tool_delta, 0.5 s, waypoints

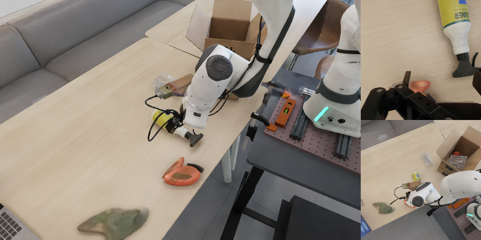R 7 665 547, -27 94 23, 78 7 62, 84. Camera 848, 1 75 66, 100 -1 0

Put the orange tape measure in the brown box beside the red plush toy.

R392497518526509434501
